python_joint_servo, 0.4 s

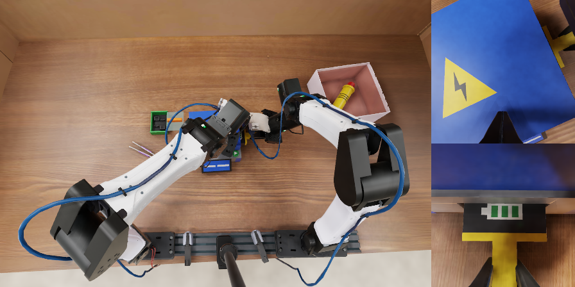R joints 9 113 67 -39 -34 -82, 335 -101 31, -1 56 -83, 100 4 1, 16. L joints -43 97 69 -42 -9 -18, 295 9 113, 35 -14 -93, -39 -92 -1, 0. Camera 63 31 787, 31 -1 -95, -1 -100 0
right.servo_j([0.165, 1.969, 1.165, -0.676, -0.587, -1.428])
right.gripper.move(0.016)
left.servo_j([-0.756, 1.689, 1.204, -0.727, -0.149, -0.310])
left.gripper.move(0.000)

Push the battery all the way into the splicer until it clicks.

right.servo_j([0.210, 1.985, 1.159, -0.631, -0.601, -1.378])
right.gripper.move(0.001)
left.servo_j([-0.760, 1.700, 1.200, -0.732, -0.131, -0.311])
